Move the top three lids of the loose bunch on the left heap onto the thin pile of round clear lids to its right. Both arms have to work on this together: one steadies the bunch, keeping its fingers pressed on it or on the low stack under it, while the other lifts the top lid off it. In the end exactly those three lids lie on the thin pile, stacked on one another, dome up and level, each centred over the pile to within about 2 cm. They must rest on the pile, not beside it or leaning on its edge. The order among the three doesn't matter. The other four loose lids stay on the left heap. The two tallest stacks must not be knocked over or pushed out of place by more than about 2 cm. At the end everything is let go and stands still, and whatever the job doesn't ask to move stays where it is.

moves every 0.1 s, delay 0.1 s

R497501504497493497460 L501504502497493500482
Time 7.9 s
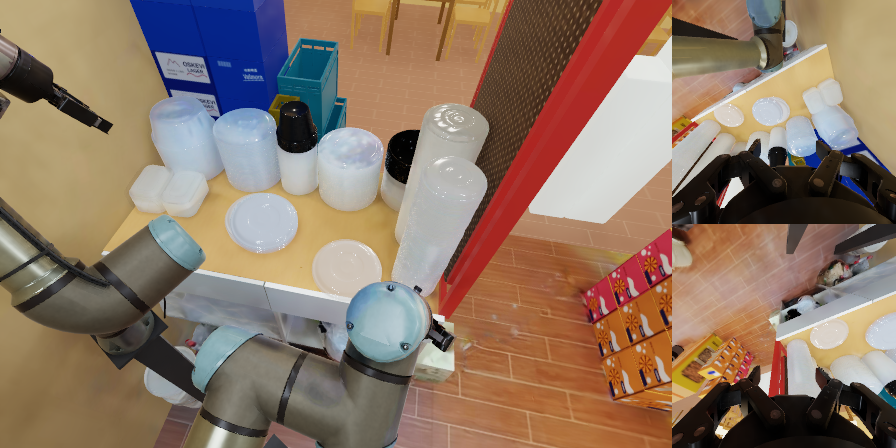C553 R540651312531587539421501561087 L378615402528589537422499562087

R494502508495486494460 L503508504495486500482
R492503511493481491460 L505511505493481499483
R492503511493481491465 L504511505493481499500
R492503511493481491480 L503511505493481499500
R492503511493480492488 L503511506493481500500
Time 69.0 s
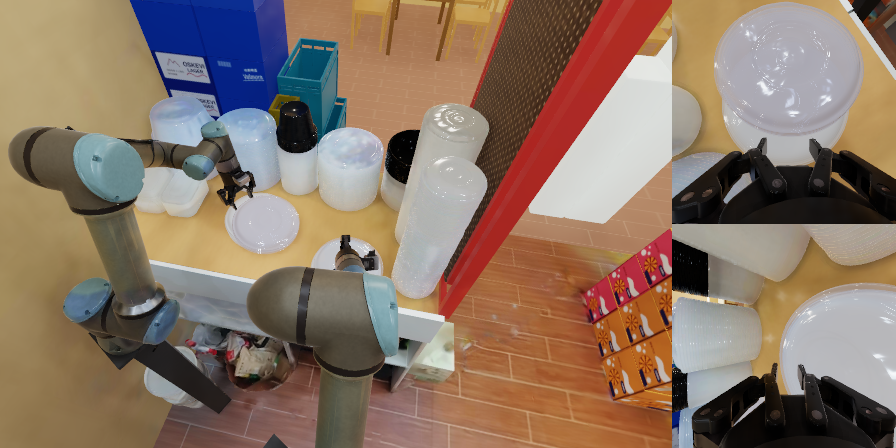C553 R511741408495564577505577436035 L418746457511599491432501426070

R498495498
R499489499
R499485500
R499478500
R499475499
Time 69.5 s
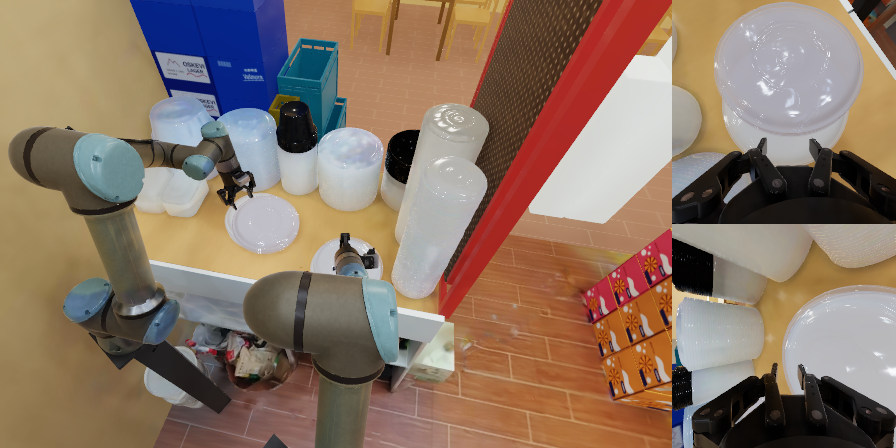C553 R511735407494564576505577436035 L418746457511599491432501426070

R499482499
R500492500
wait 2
R494502502500497500500
R476506508500489501500
R453511514501478502500
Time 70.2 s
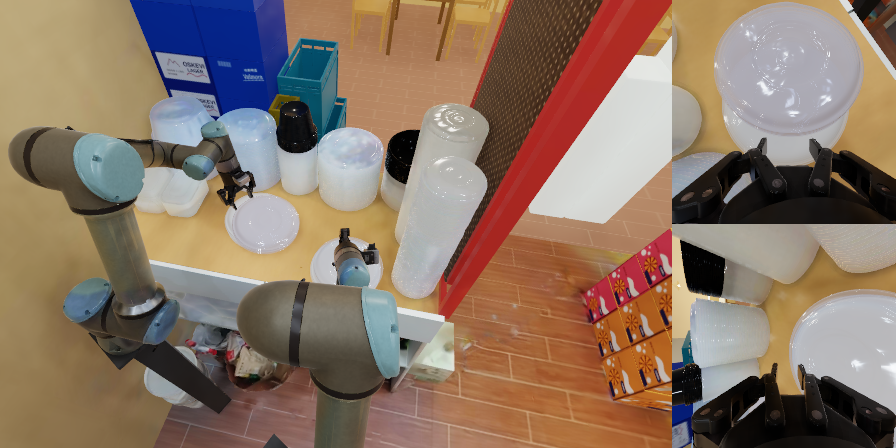C553 R506733409488564576510577437035 L418746457511599491432501426070

R432513517503468502500
R422513514506463503500
R420511509508461504500
R428507503508465505500
R443504499508471504500
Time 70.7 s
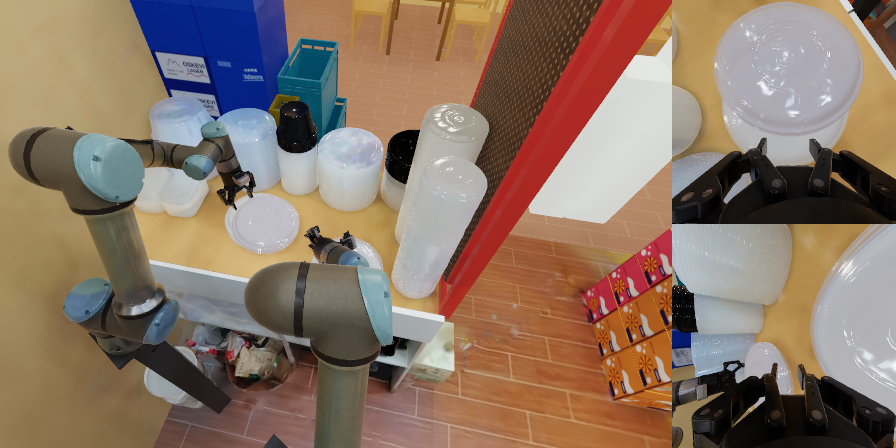C553 R476737413449556565534583455035 L418746457511599491432501426070

R463502497505481503500
R483501498503491502500
R495500499
hold
hold
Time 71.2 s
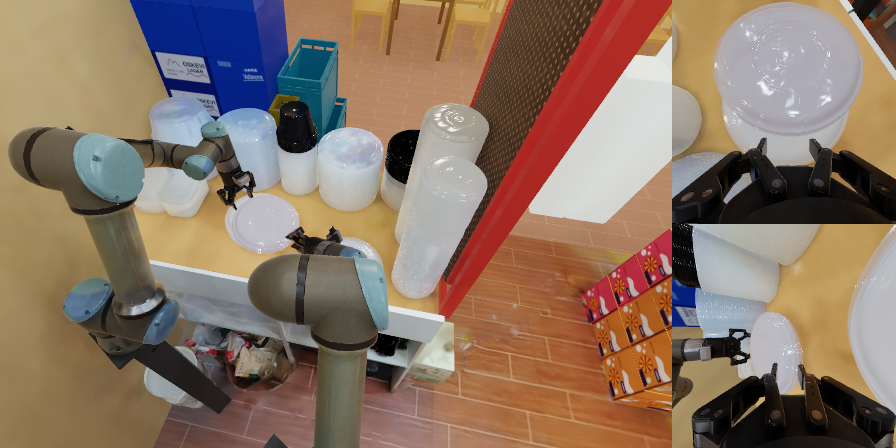C553 R467738412437551558538586465035 L418746457511599491432501426070

hold
R498504501 L499499500
R497508503 L499497501
R496510504 L501496499501500502500
R497509505 L503495498504500504500
R498506503 L503496498504500504500
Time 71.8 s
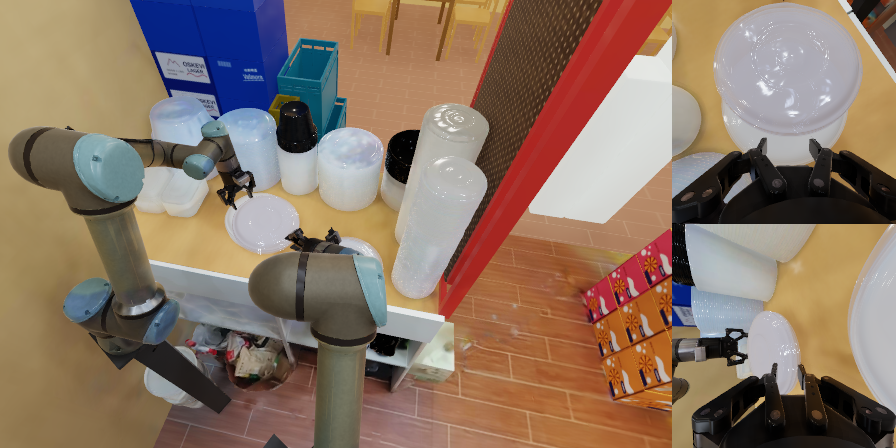C553 R465741413437552558537586465035 L418745457508599493432500426070

R498503504 L503497497505500505500
R497501504 L503498497504500505500
R496500505 L505497495506500506500
R497500503 L504498496504500504500
R497499504 L503498498503500502500
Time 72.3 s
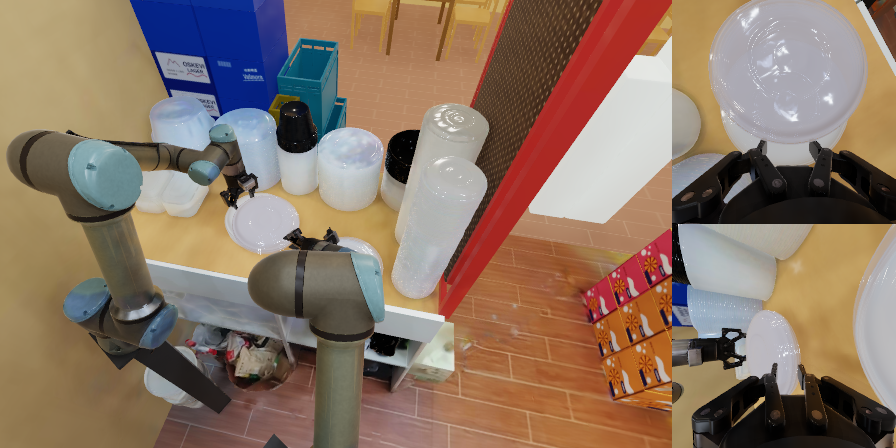C553 R464742414437552558537586465035 L420744455501600499432500426070

R497500504
R497499504
R498500503
R498499503
R498499503
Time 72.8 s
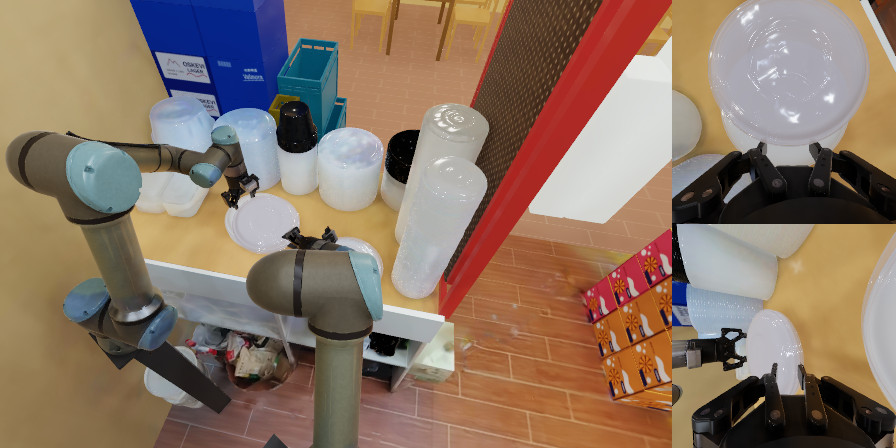C553 R463741415437551558537586465035 L420744455501600500432500426070

R498499503
R498499503
R498499503
R498500502
R498500502
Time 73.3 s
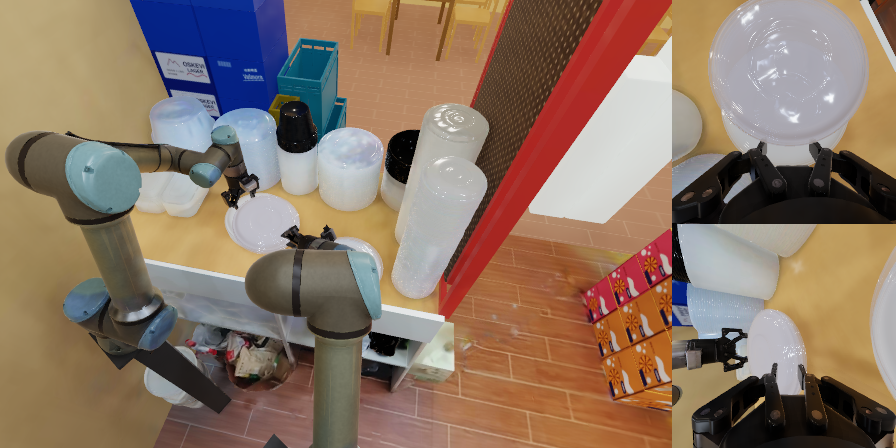C553 R462741416437551558537586465035 L420744455501600500432500426070

R498500502
R498499503
R499499503
R499499502
R499500502
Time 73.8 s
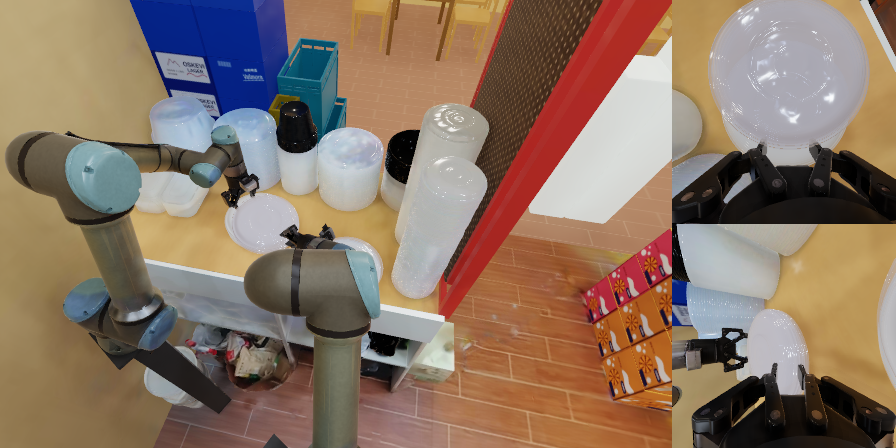C553 R461741417437551558538586465035 L420744455501600500432500426070

R498500502
R498500503
R498499503
R498499502
R498499501
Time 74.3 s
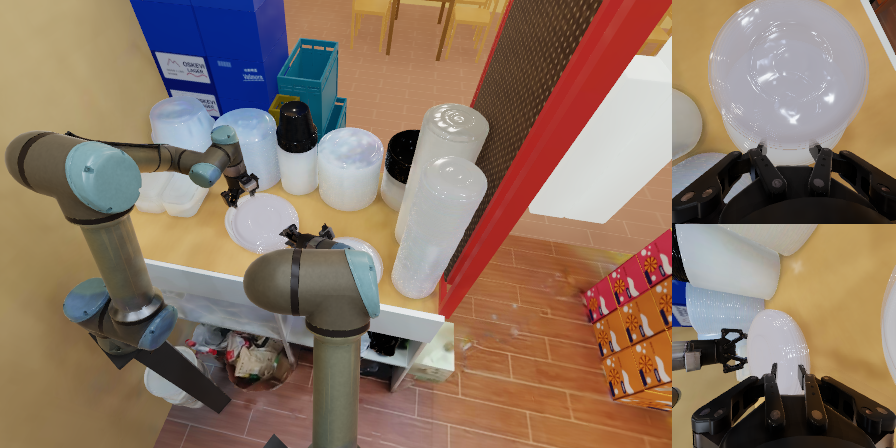C553 R461741418437552558537586464035 L420744456501600500432500426070

R498499501
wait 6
R499496501
R499493500
R500492500
R499491501 L500500499
R499492501 L500499500
R498491502 L499499500
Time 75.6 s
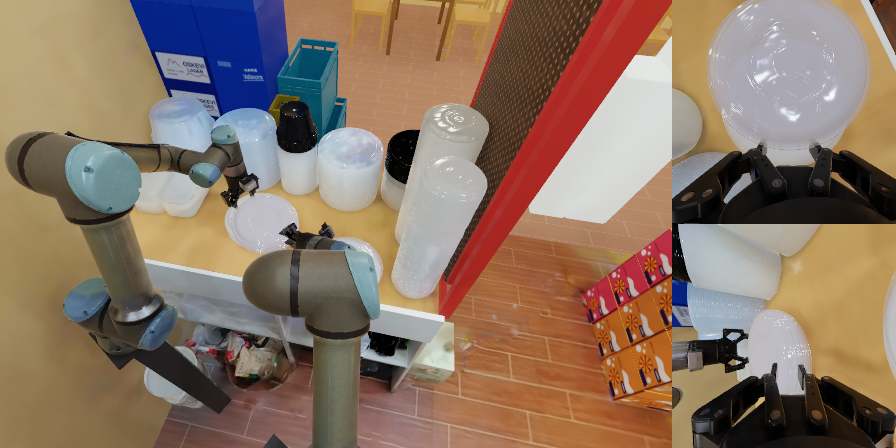C553 R461739418437552558537586464036 L420744456501600500432500426070

R498493502
R497495502 L500499501499501499500
R497495503 L499500501498501498500
R497495504 L499499502497500498500
R497495504 L499500501497500498500
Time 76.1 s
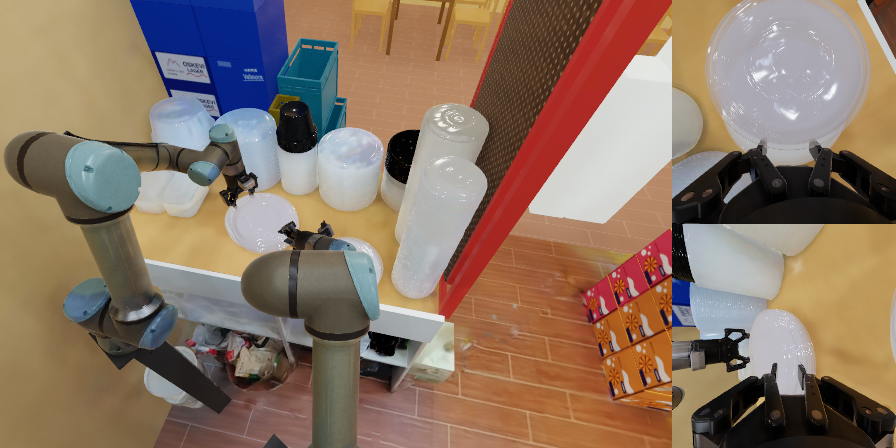C553 R460738418437552558538586464036 L419743456502600498432500427070

R497496503 L500500501
R497496503 L499501501498500498500
R498496503
R498496503 L499501501498500498500
R497497503 L499501501
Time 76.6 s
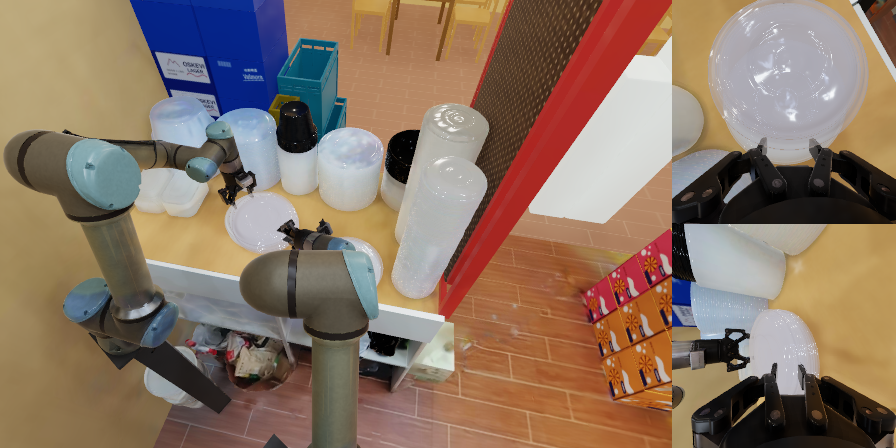C553 R459738419437552558538586464036 L418743457505600496432500427070

R497496503 L499501501498500498500
R497497503 L500501501498500498500
R498497503 L500501501498500498500
R497497503 L499501501498500498500
R497497503 L499501501
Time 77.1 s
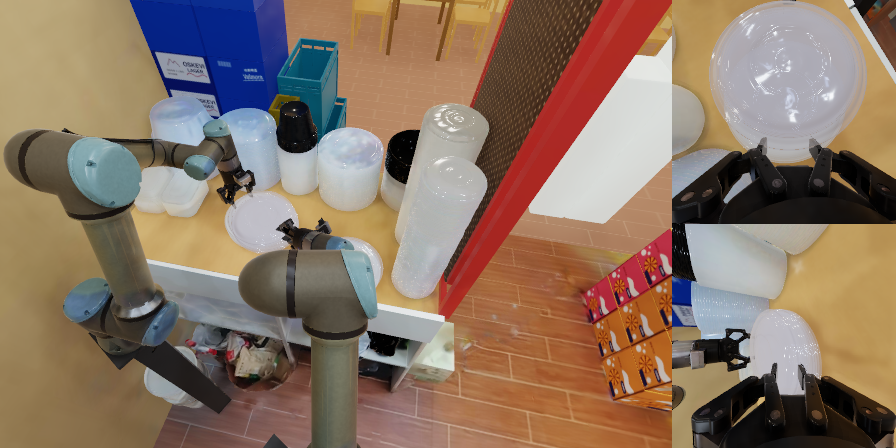C553 R458737420437552558538586464036 L417743458507600494432500426070

R498498502 L500501500497500497500
R499498502 L502501500496500497500
R499498501 L502501499496500497500
L501501499
hold
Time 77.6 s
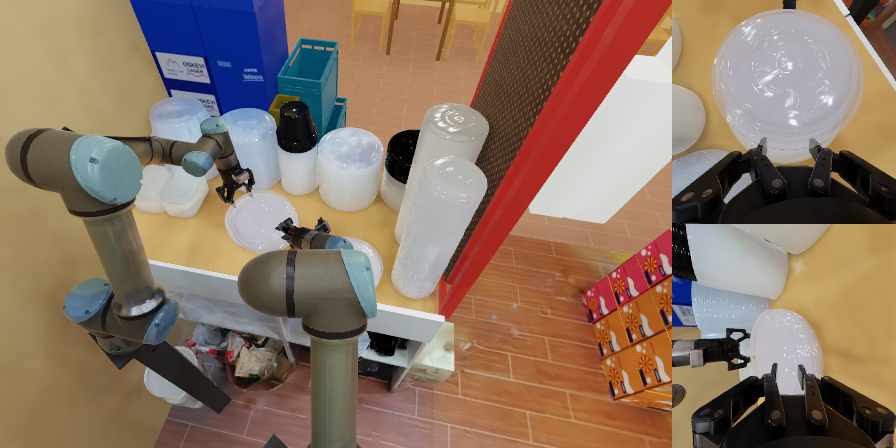C553 R457737420437552558538586465036 L417743458510599490432500426070

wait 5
R500500501 L501503499
R500501500 L501504499
R501501500 L501504499
R502500499 L501504499
R502500498 L501503499
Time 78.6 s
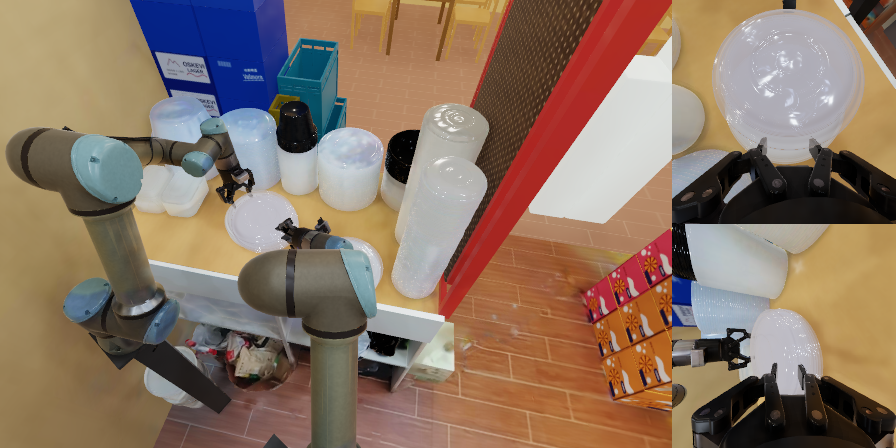C553 R458737420437552558537586465035 L417744458511599490432500426070

R503501498 L501503499
R503500498 L500503499
R502500499 L500504499
R501501499 L500504500
L501503500
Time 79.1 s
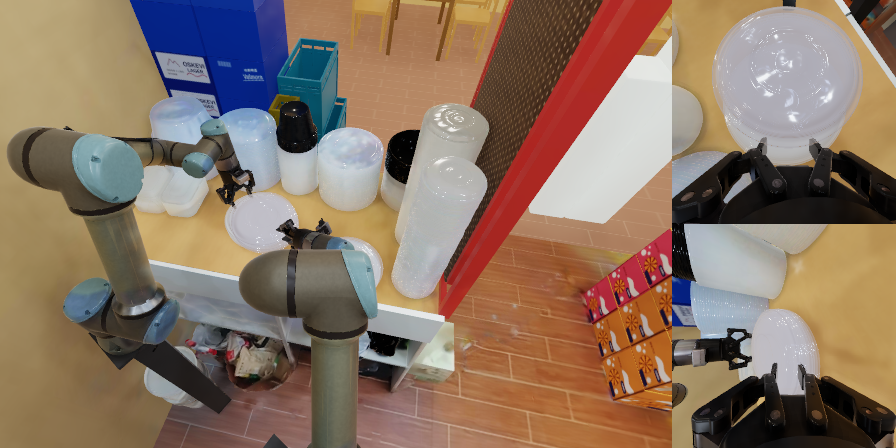C553 R458738420437552558537586465035 L418745458511599490432500426070

R501502500 L501504500
L501504500
L500503500
R500500501 L500502499
L500502499
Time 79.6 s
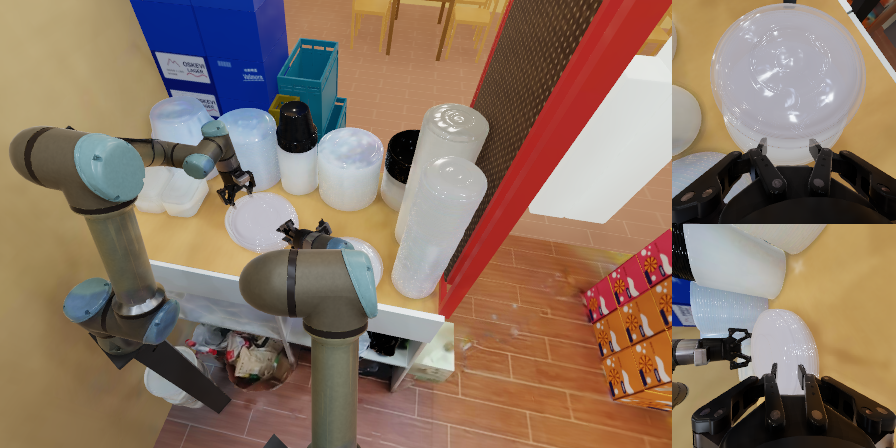C553 R458738420437552558537586465035 L418746458511599490432500426070

L500502499
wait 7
R498500502
R495499504
R495496504
R496494503
R499490501502500502500
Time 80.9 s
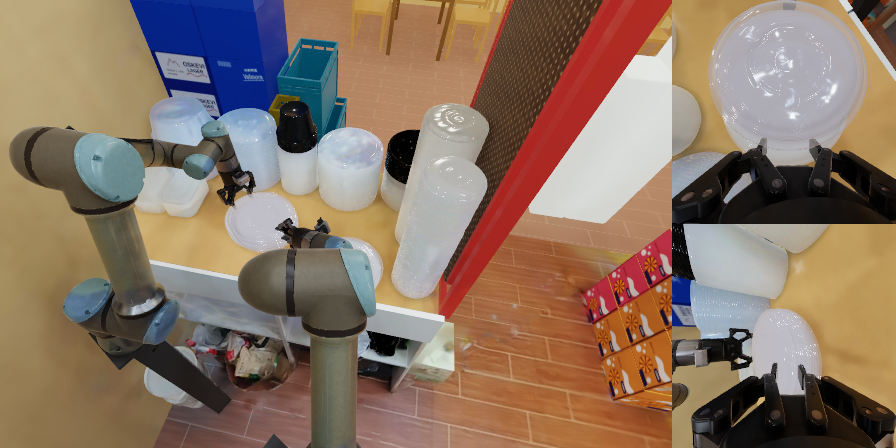C553 R457737421437551558537586465035 L418746458511599490432500426070

R499485501504500504500
R499481500506500506500
R499480500506500506500
R499479501506500507500
R499478501506500507500
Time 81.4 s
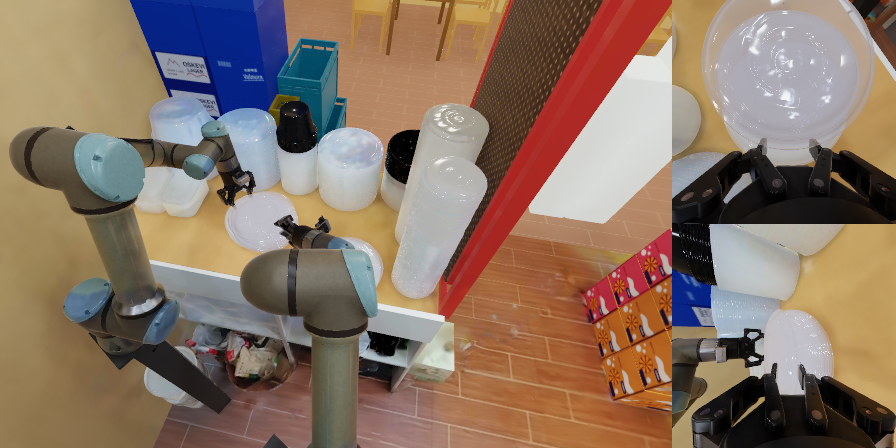C553 R456728421433540562529592473035 L418746458511599490432500426070

R499479502506500507500
R498479501507500507500
R499487501504500505482
R499495500502500502482
R500500500500500500483
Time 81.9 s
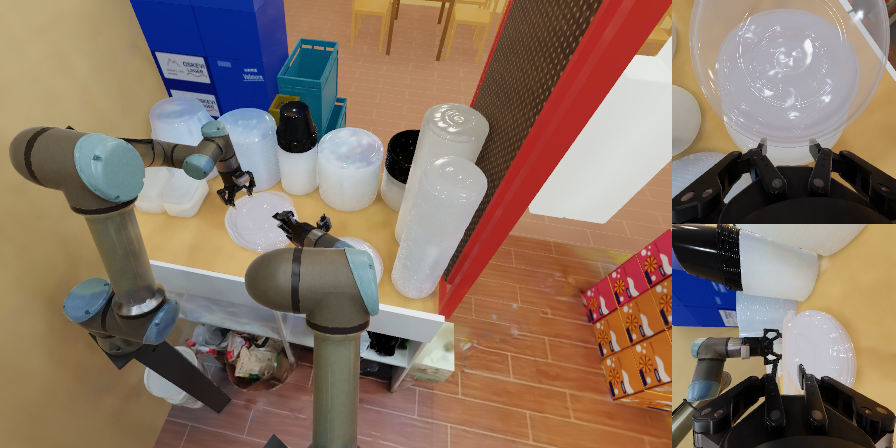C553 R456722422430531565522595479018 L418746458511599490432500426070

hold
hold
hold
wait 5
R500500500499500500483
R500500500499500500483
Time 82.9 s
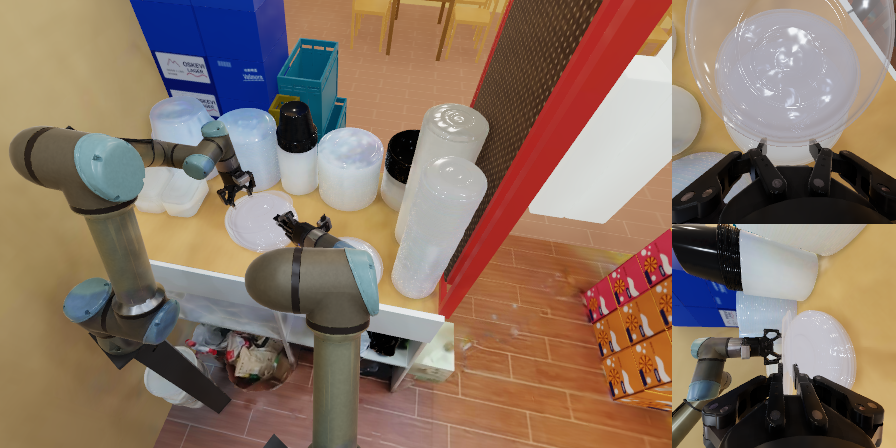C553 R456722422430531565522595479011 L418746458511599490432500426070

R500500500500500500483
R500499500501500500494
R500499500500500500495
R500501500499500500495
hold
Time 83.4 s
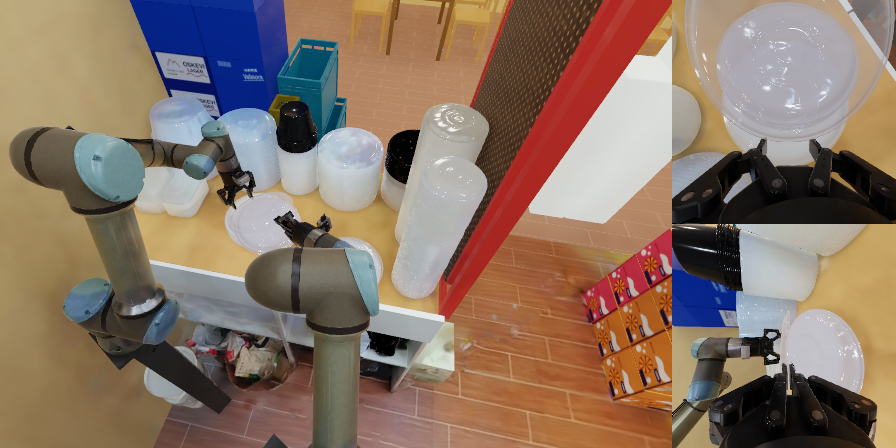C553 R456723422430531565522595478005 L418746458511599490432500426070

hold
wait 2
R500494500502500501495
R500488500503500502495
R500483500503500503495
R502483500502500503495
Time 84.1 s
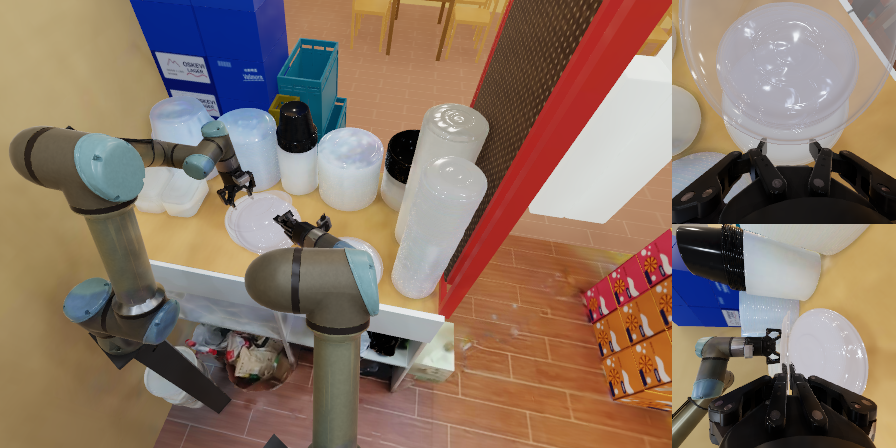C553 R456719422430528565521596481005 L418746458511599490432500426070

R504478498
R506475495501501501495
R503475490500507500495
R501479486500513500495
R497480482500518500495
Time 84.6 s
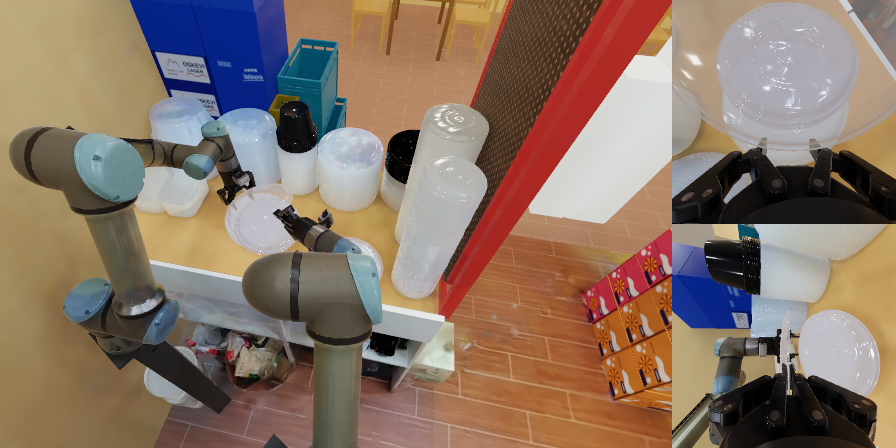C553 R457710419434526570518596480005 L418746458511599490432500426070

R497480481500520500495
R497487487500513500495
R499494495500506500495
hold
hold
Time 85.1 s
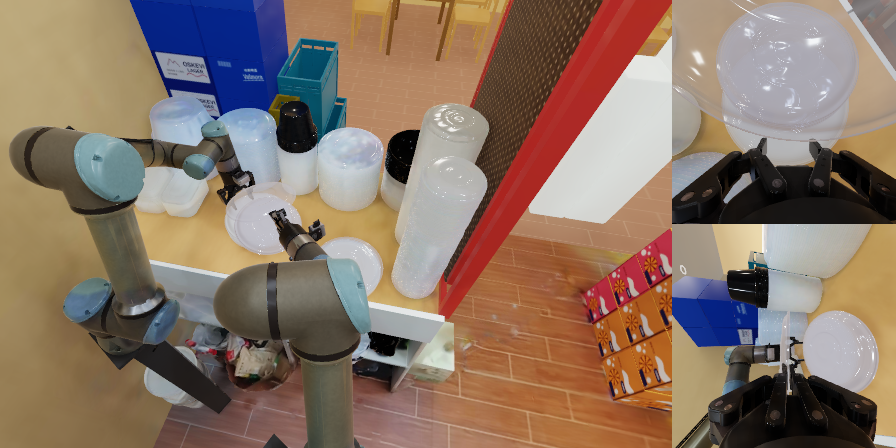C553 R456704414447526581514596478005 L418746458511599490432500426070

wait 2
R510503498500501500495
R535509491501503501495
R569516478501506501495
R598523462501508502495
R612525445501510502495
R612526431502511503495
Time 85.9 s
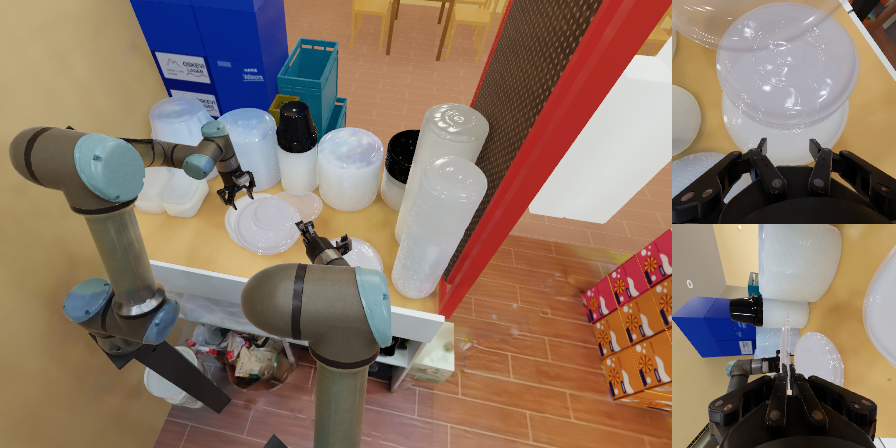C553 R487711403454524586510597478005 L418746458511599490432500426070

R601523423503511502495
R584519424503510502495
R562514435502507502495
R537508456501505501495
R515504480
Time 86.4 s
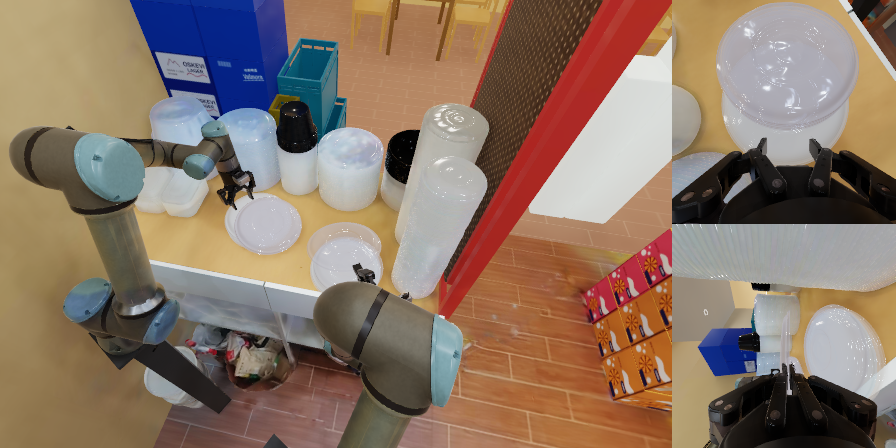C553 R523719373466520592504598480005 L418746458511599490432500426070

R503501495
hold
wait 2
R500505500501500501495
R500511499
R500515499502500501495
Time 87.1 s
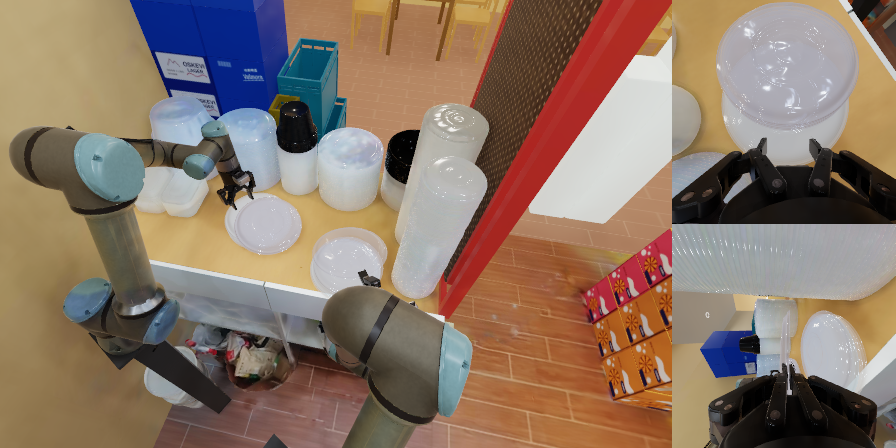C553 R523721372466519592503598481005 L418746458511599490432500426070

R500515499
R500514499502500501495
R500514499502500501495
R500514499
R500515499502500501495
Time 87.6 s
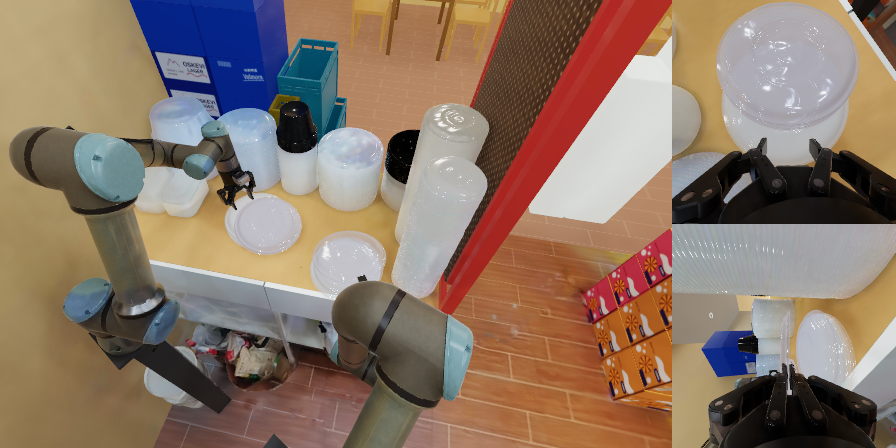C553 R523728371466515593502599484005 L418746458511599490432500426070

R500515498
R501515499502500501495
R501512499
R500509499
R500507499
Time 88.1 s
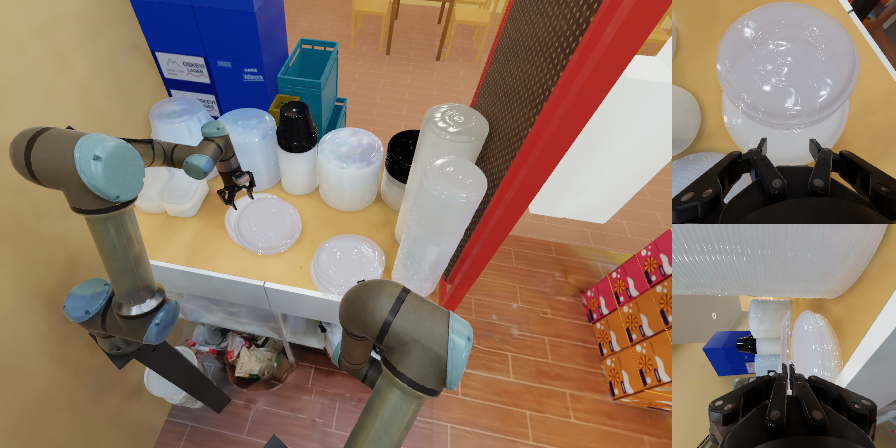C553 R524733371466513593501599486005 L418746458511599490432500426070

R500507500501500500495
R500508500
R500508499
R499507500499499498514
R499505501498499496509
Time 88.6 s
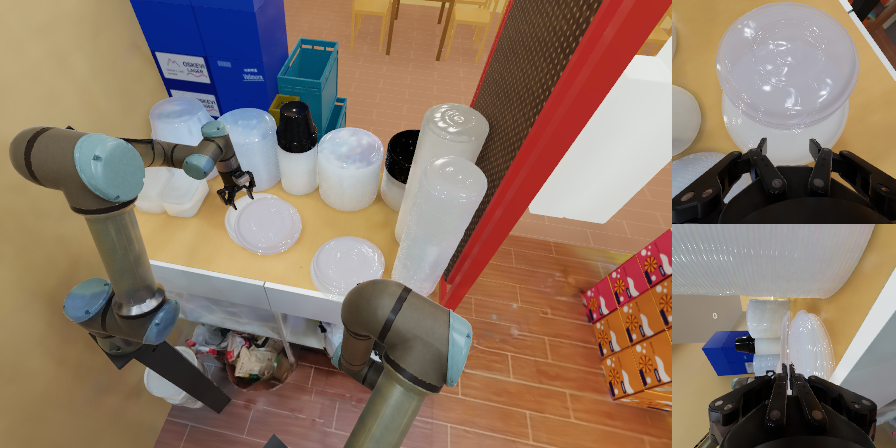C553 R524737371466513593502599487005 L418746458511599490432500426070

R499506501493499495517
R499507500490500495506
R500507500487500495512
R500507501487500495505
R501502497490500496509
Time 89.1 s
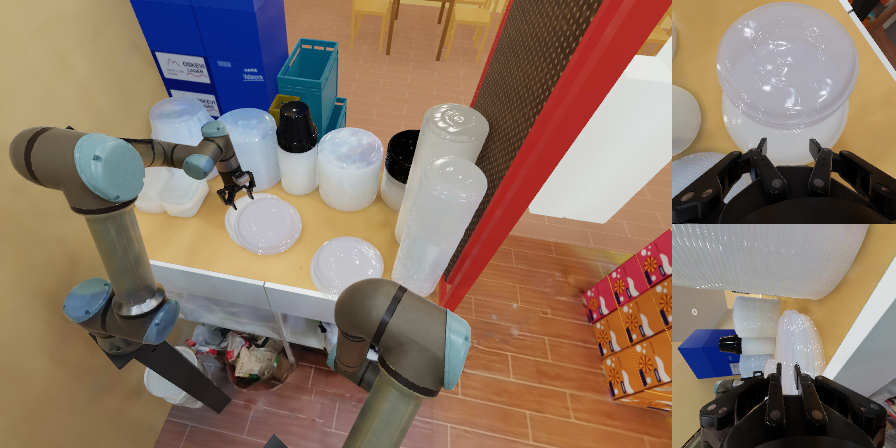C553 R524740371467530590510595472026 L418746458511599490432500426070

R502499493493500497500
R503496489493500497508
R504495490491500497505
R504489489491500497500
R504483489492500497500
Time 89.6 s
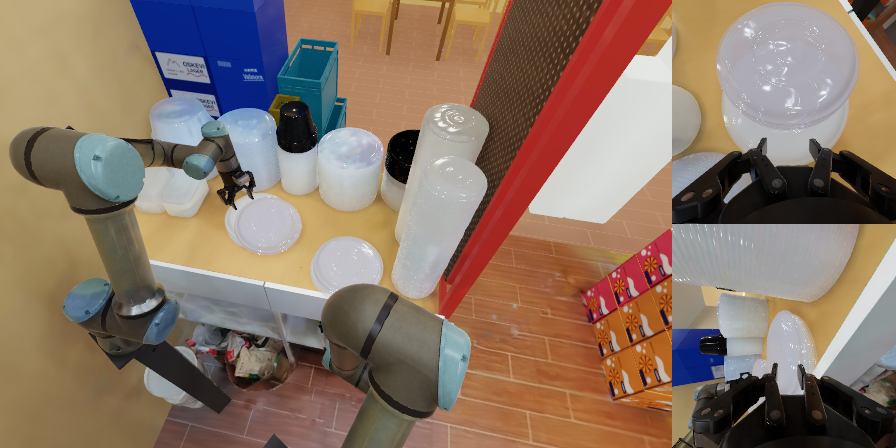C553 R525739368469543585514590459035 L418746458511599490432500426070

R503472491493500497500
R502466495492500497500
R501474498495500498500
R500488499
hold
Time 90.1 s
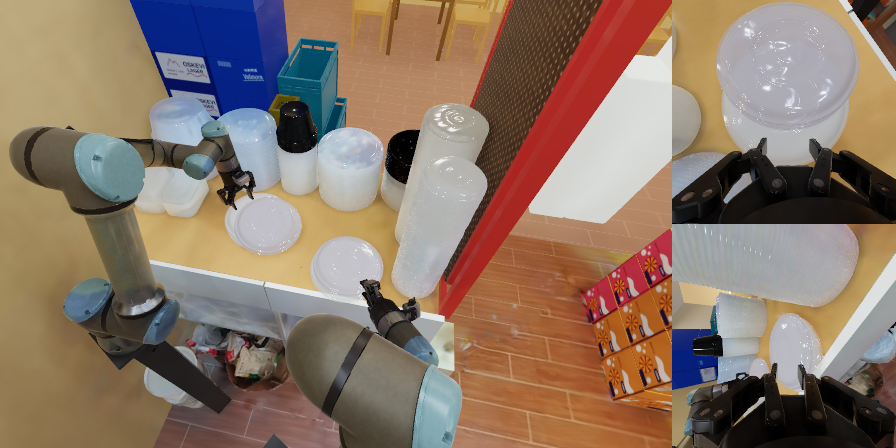C553 R526729365471552580518586451035 L418746458511599490432500426070

hold
hold
R500492498500500500517 L500493499
R501484495500500500517 L500485499
R502477493500500500534 L499473496501500501500
R503477493500500500521 L497467493503500502500
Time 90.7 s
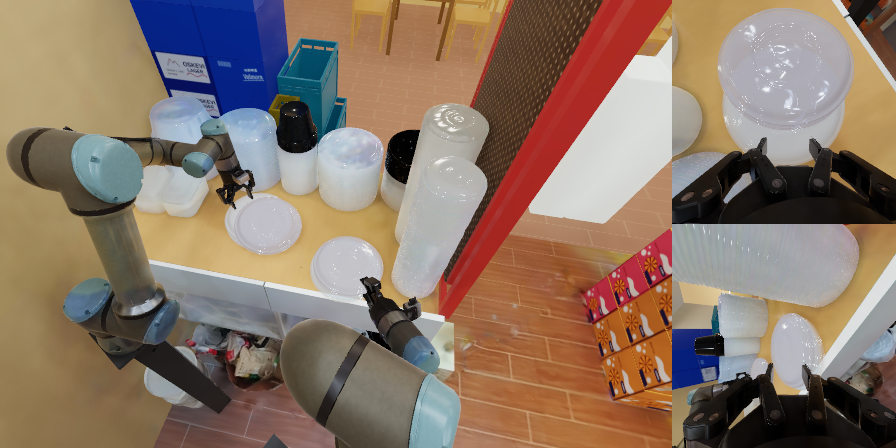C553 R526724364471552580518586451060 L417740457510599490432500426070

R503477493500500500534 L495463488504500504500
R503477493501500500522 L494463486504500504500
R503476494501500500517 L494463485505500504500
R502476494500500500505 L494463485505500504500
R502476494 L494463485504500505500
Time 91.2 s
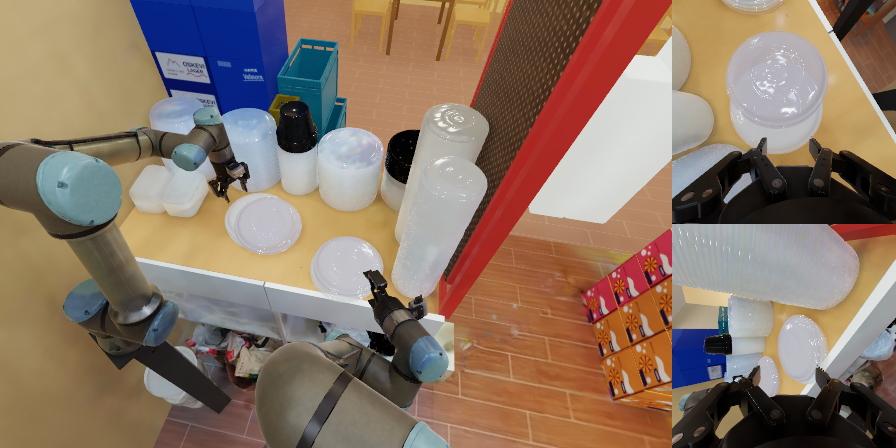C553 R527715361470552580517586451088 L415725451505600496432500426070

R503476493 L495462485504500505500
R502484496 L497475491503500503500
R501492498 L499488496
hold
hold
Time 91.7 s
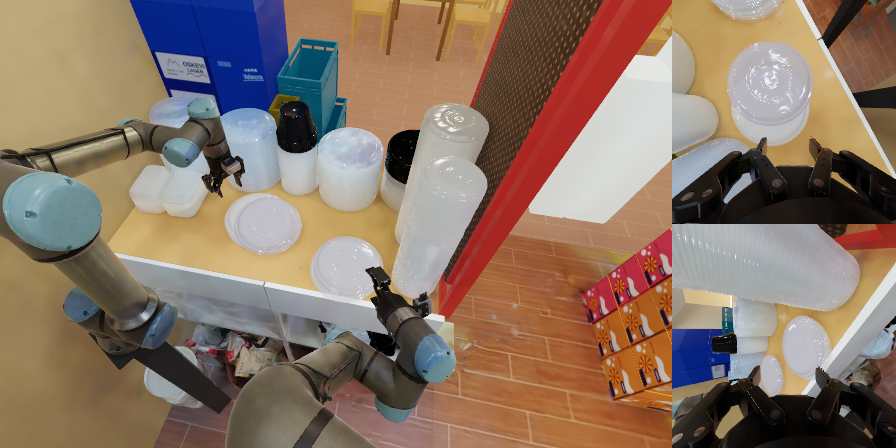C553 R528709359471552580518586451088 L414716447500600500432500426070

hold
hold
hold
hold
hold
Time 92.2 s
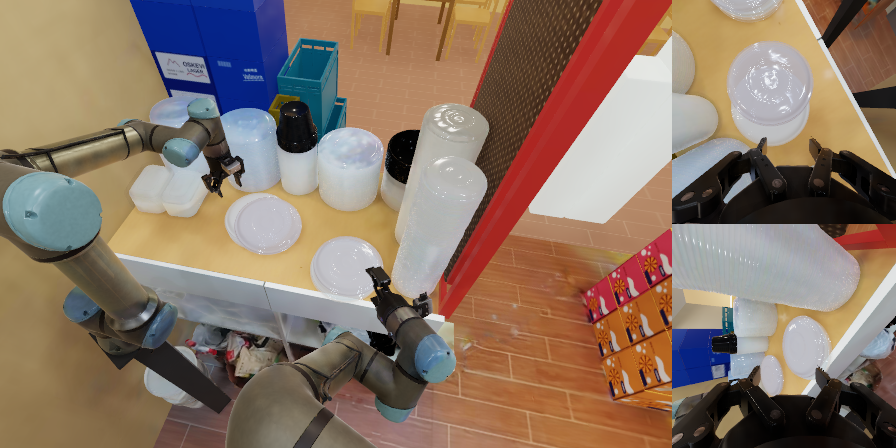C553 R528709359471552580518585451088 L414716447500600500432500426070

hold
hold
hold
hold
hold
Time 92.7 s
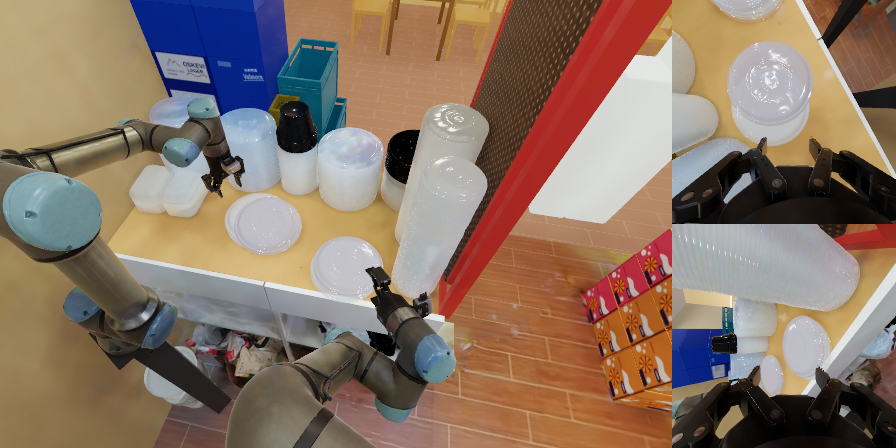C553 R528709359470552580517586451088 L414716447500600500432500426070

done
